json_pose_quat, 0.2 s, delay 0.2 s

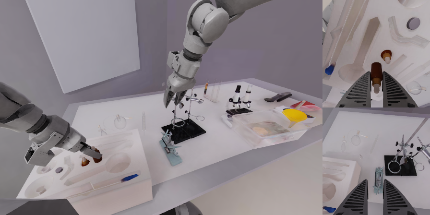R 279 -21 362, 40 19 -90, 45 -89 1, 44. L 142 299 198, 37 -27 -89, 60 80 0, 32. Base. Camera -236 23 636, 87 0 -50, 0 -100 0
{"right": {"position": [0.279, -0.021, 0.362], "rotation": [0.050, -0.948, -0.224, -0.221], "gripper": 0.044}, "left": {"position": [0.142, 0.299, 0.198], "rotation": [0.222, 0.305, 0.923, -0.073], "gripper": 0.032}, "base": [0.000, 0.000, 0.000]}

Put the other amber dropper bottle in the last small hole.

{"right": {"rotation": [0.049, -0.948, -0.224, -0.221]}, "left": {"position": [0.145, 0.298, 0.183], "rotation": [0.202, 0.306, 0.928, -0.063], "gripper": 0.045}}
